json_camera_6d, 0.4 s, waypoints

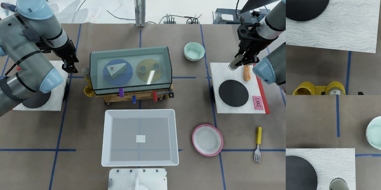R 433 -159 702, 1 36 93, 2 -93 35, 40. L -308 -134 714, -3 36 93, -8 -93 36, 55. Camera 811, 0 -35 -94
{"right": {"position": [0.433, -0.159, 0.702], "rotation": [-1.000, -0.019, 0.014, 0.023, -0.935, 0.355], "gripper": 0.040}, "left": {"position": [-0.308, -0.134, 0.714], "rotation": [-0.996, 0.070, -0.055, -0.085, -0.929, 0.361], "gripper": 0.055}}

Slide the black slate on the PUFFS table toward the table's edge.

{"right": {"position": [0.433, -0.159, 0.703], "rotation": [-1.000, -0.019, 0.015, 0.023, -0.934, 0.355], "gripper": 0.001}, "left": {"position": [-0.515, -0.123, 0.712], "rotation": [-0.977, 0.056, 0.204, 0.020, -0.937, 0.350], "gripper": 0.054}}
